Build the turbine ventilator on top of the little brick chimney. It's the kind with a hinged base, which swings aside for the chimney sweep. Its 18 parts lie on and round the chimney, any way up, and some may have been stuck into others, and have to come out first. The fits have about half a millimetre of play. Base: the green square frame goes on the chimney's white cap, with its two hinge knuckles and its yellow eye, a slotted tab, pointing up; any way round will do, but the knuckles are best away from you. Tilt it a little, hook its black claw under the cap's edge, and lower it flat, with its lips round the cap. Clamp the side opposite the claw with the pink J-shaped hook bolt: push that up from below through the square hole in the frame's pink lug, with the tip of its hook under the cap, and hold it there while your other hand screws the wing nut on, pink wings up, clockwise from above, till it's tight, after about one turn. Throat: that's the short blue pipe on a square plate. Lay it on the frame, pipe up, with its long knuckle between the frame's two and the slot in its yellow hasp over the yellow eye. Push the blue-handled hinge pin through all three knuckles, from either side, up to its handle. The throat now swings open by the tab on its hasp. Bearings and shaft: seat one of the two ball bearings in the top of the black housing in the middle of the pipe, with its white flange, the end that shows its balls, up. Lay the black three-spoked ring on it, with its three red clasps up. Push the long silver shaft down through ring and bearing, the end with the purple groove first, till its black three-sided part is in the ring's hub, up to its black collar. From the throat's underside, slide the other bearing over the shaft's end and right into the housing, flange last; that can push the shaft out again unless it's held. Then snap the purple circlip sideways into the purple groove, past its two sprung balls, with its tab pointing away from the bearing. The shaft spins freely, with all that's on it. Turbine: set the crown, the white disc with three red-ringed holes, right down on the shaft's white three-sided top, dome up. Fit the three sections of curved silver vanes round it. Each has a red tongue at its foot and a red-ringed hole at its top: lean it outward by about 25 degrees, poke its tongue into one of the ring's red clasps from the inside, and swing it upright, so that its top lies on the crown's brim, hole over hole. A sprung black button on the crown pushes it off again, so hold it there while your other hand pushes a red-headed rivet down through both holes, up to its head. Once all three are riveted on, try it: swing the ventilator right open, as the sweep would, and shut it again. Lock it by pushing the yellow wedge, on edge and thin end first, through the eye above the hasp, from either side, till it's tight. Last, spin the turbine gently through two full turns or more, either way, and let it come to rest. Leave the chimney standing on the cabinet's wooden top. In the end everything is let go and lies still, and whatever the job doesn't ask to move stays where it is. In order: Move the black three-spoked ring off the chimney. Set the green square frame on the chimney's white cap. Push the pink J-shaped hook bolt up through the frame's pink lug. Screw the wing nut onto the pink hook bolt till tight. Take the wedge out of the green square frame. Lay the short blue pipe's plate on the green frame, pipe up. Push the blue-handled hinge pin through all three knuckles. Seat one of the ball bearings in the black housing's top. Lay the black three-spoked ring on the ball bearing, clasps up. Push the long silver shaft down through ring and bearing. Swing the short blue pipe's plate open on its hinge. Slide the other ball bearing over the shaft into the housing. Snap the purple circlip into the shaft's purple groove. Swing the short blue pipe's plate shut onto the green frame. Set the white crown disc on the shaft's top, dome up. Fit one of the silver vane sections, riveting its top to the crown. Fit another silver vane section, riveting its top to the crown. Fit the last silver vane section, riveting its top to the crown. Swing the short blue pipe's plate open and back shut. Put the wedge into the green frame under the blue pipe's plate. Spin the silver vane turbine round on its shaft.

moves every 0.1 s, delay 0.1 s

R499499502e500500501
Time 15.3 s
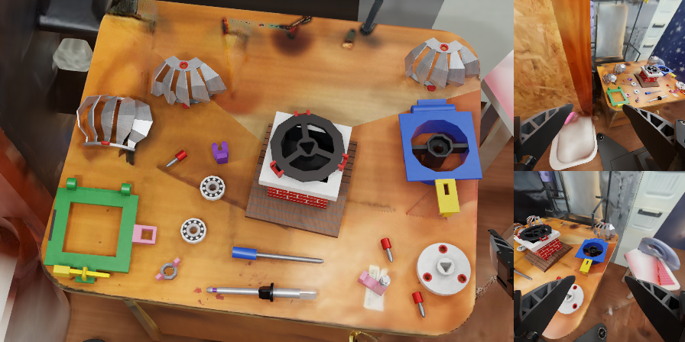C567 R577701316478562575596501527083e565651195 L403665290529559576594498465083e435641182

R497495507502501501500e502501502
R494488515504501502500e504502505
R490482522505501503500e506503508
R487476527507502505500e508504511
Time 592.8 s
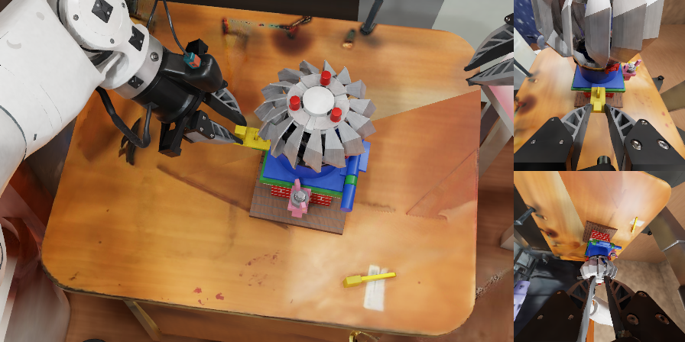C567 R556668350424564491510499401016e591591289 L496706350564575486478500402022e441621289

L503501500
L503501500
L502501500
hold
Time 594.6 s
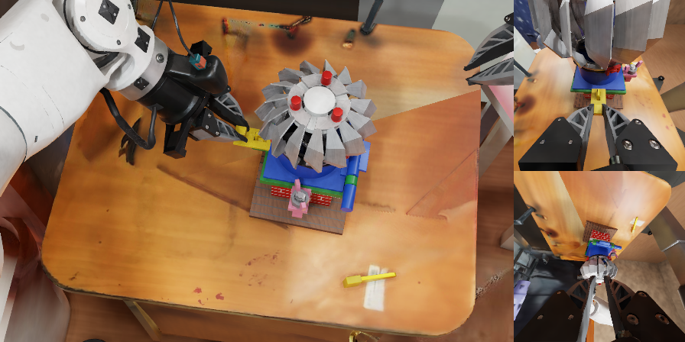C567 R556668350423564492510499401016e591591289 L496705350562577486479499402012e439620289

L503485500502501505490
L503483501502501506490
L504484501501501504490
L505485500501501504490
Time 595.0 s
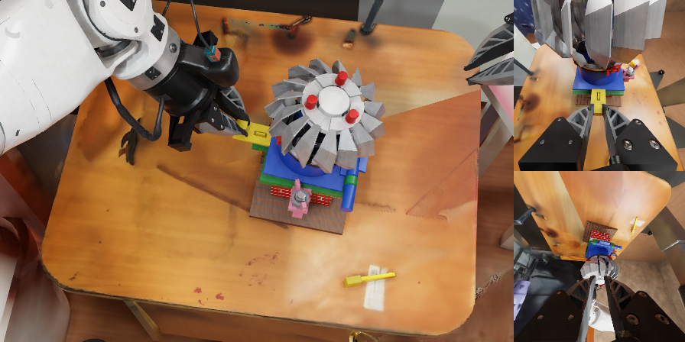C567 R556668350423564492510499401016e591591289 L497700350555583488479499402012e433615290

L505484500502501505490
L506485500502501504490
L507485500502501504490
L507484500502501505490
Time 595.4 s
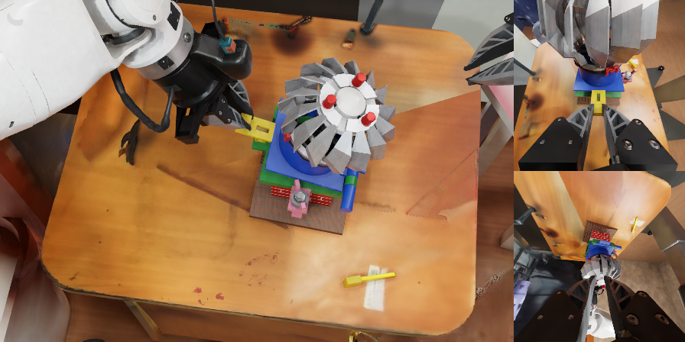C567 R556668350423564492510499401016e591591289 L498696349549586489479499402012e432612291

L507485500501501504490
L508486500501500504490
L509485499502500505490
L509486500502501504490
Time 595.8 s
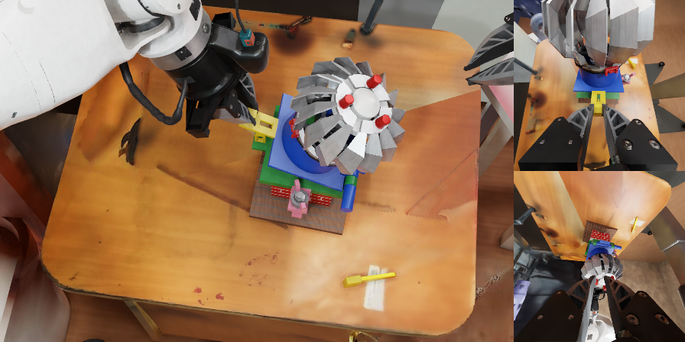C567 R556668350423564492510499401016e591591289 L500691349541591491480499402012e432607292

L509486500501502504490
L510486499501501506490
L510486499502501505490
L510487498502501504490
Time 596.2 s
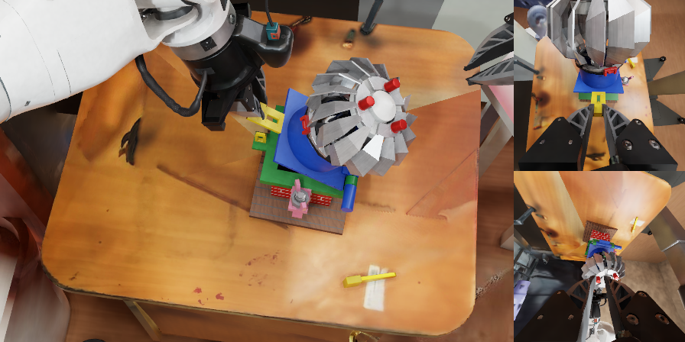C567 R556668350423564492510499401016e591591289 L502687349534594492479499402012e434604294

L511487498501501505490
L511487499501501504490
L512488498501501504490
L511489498502501505490
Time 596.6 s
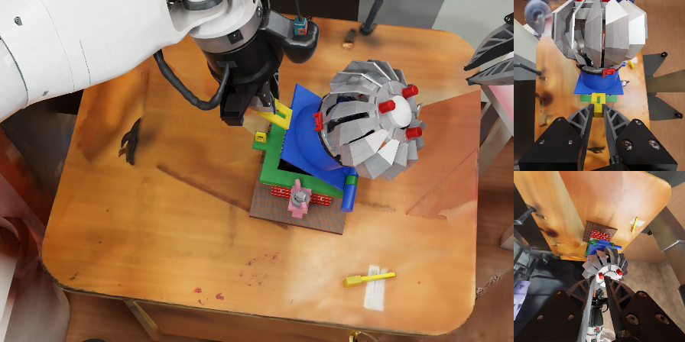C567 R556668350423564492510499401016e591591289 L505683348526596494479499402012e437600295

L511489498502501505490
L512489498501501505490e514486505
L513489498501501505490
L512490498501501504490
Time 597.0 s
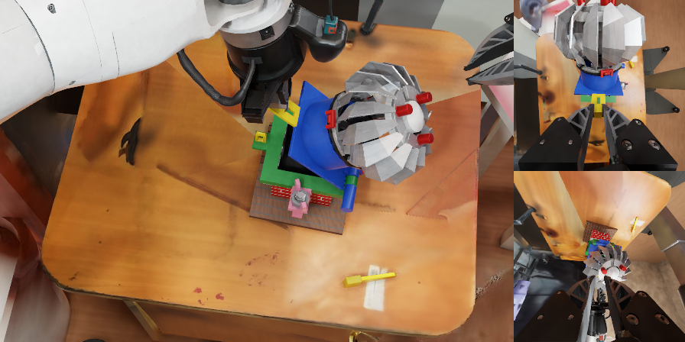C567 R556668350423564492510499401016e591591289 L508680347519598495479499402012e442597296

L512492498501500504490
L513491497501500506490
L512492498501501505490
L513493498501501504490
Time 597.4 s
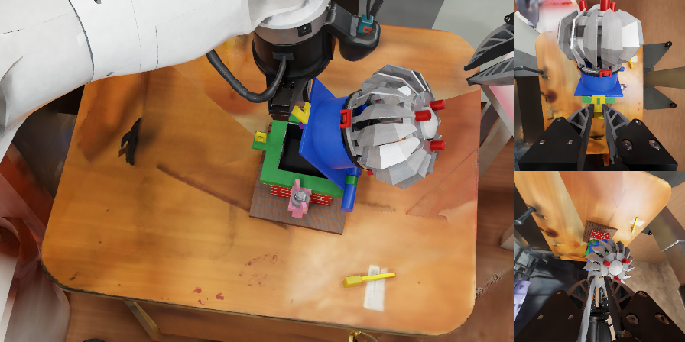C567 R556668350423564492510499401016e591591289 L513676346511599497479499402012e449593298

L512493498502500505490
L512493497502501505490
L511495498501501505490
L510496499501500504490
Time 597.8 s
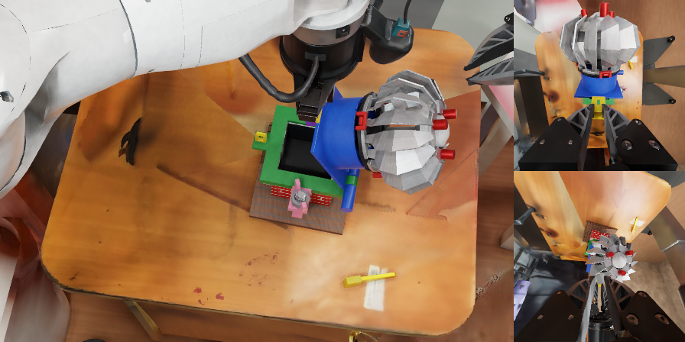C567 R556668350423564492510499401016e591591289 L517674346503600499479500402012e455590298

L510495498501500504490
L508496498501500504490e517490499
L508497499501501503490e516490498
L507497499501501503490
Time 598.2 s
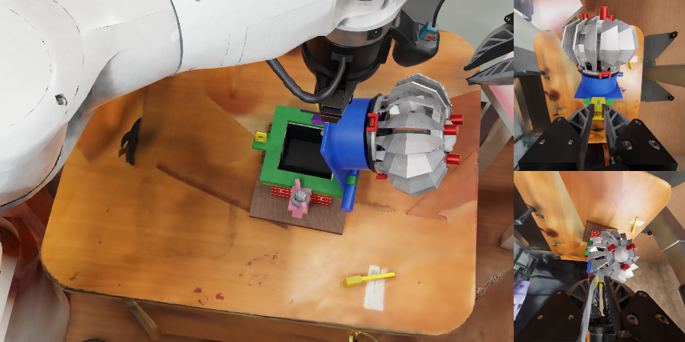C567 R556668350423564492510499401016e591591289 L520673345497600500479500402012e462588297

L507497499500500503490
L507497499
L506498499501500502490
L505498499
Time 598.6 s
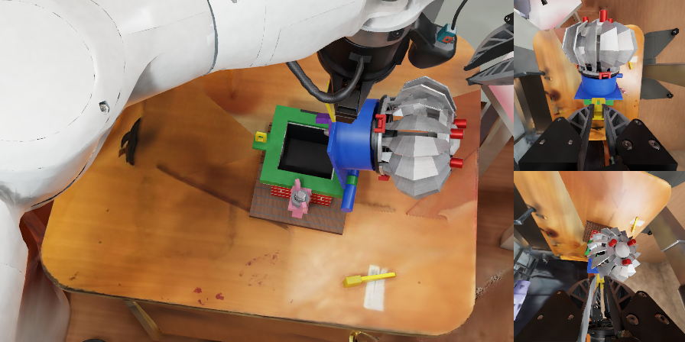C567 R556668350423564492510499401016e591591289 L523672344494600501479499402012e466587297

L505498499500501502490
L504498500e512494497
L504498499501500502490e511493497
L504499499
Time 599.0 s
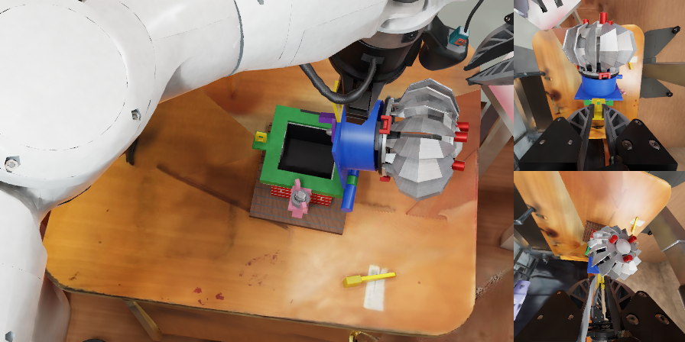C567 R556668350423564492510499401016e591591289 L524672344492600501478499402012e470586296

L503499500
L503499500500500501490
L504499500
L504498500500500502490
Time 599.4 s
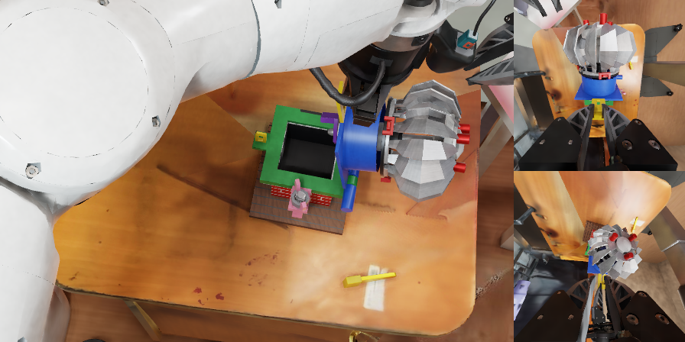C567 R556668350423564492510499401016e591591289 L526671344490599502479500402012e473586295

L504498500
L503499500
L502499500500500501490
L504499499501500502490e510495496
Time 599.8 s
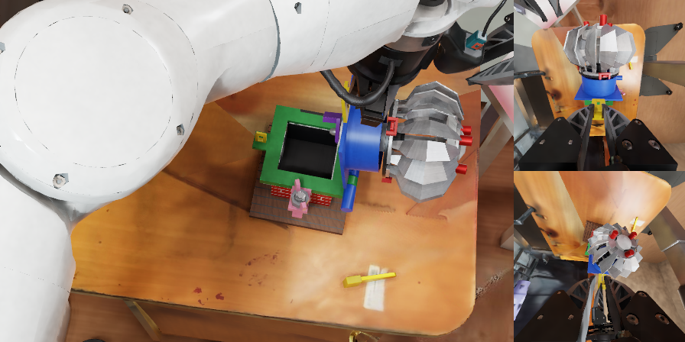C567 R556668350423564492510499401016e591591289 L527671344488599502479499402012e475586295

L504499499e510495496
L502499500
hold
hold
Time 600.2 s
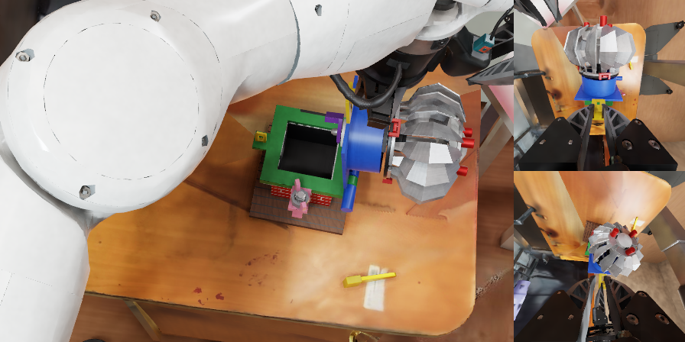C567 R556668350423564492510499401016e591591289 L527671343486599503479500402012e477584294

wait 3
L495500502499500497490
L489501503499500495490
L488502503499500495490
L488503502499500495490
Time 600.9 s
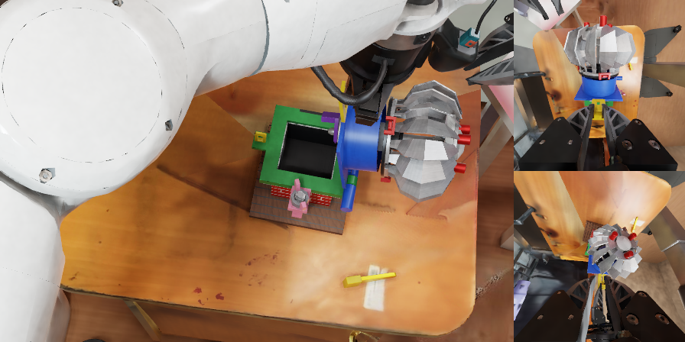C567 R556668350423564492510499401016e591591289 L525671344491600501479500402012e472584295

L486503503499500495490
L486503503499500496490
L487505502499500495490
L486506503499499494490
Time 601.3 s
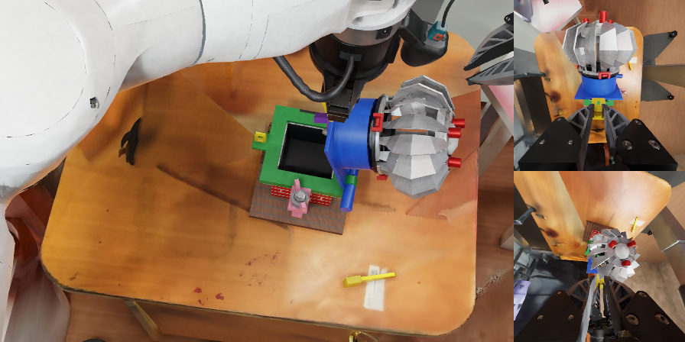C567 R556668350423564492510499401016e591591289 L521672345501600500478500403012e462584297

L487505503499499496490
L488506502499500496490
L487507503499500494490
L487507502499499495490
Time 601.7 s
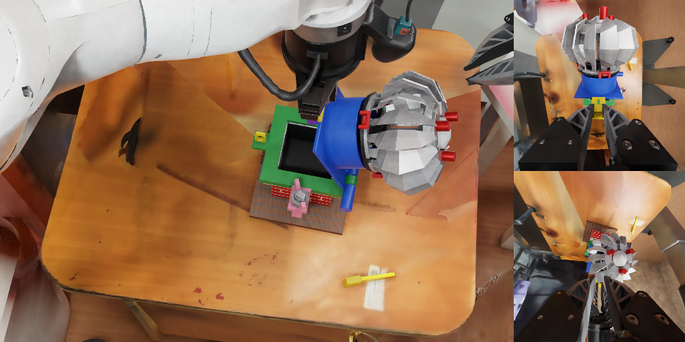C567 R556668350423564492510499401016e591591289 L516674346509600498478500402012e454585298

L488508502499499496490e486501500
L488508502499500495490e485502499
L488508503499500496490
L488509502499500495490
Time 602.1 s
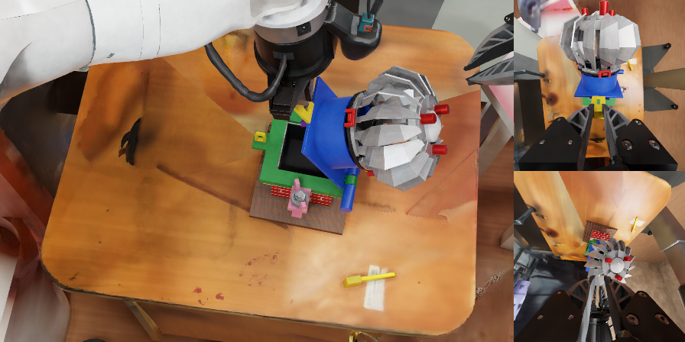C567 R556668350423564492510499401016e591591289 L512677347516599496478500402012e447587298

L488510502499500494490
L489510502499499496490
L490510502499499496490
L490510502498500494490
